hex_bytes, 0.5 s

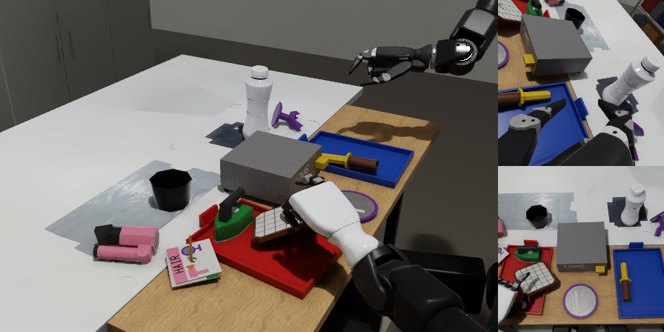R 243 397 1151, -82 48 -32, -53 -41 74, 36, tips 21 67 204, 17 122 203, 3 68 134, -20 76 137, -43 84 138. L 101 496 779, -29 42 86, -37 -88 30, 63, tips 4 74 186, 9 157 181, 20 97 133, 42 104 129, 65 111 125. Camera 578, 0 48 88, 100 -1 0

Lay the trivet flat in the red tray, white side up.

8008008008008008009318008008008008008008008008008008008008008008005718B7AA66F990E8B55E28008008008047D5807800800800800800800800800800
